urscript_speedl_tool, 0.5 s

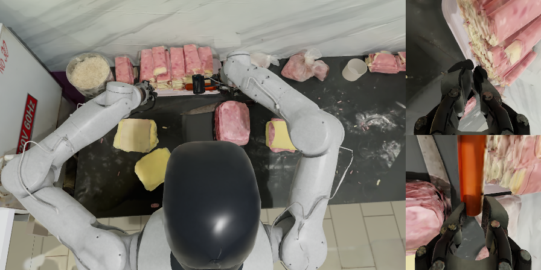R 58 959 557, -23 92 31, -9 -34 94, 22. L -201 944 522, 22 79 57, 17 -61 78, 0. Camera 1082, 0 94 34, 100 0 0

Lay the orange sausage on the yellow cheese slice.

speedl(in_tool([-0.113, -0.047, -0.048, -0.02, -0.03, 0.09]), a=5) # right
rq_move(221) # right
speedl(in_tool([0.000, 0.000, 0.000, 0.00, 0.00, 0.00]), a=5) # left
rq_move(255) # left
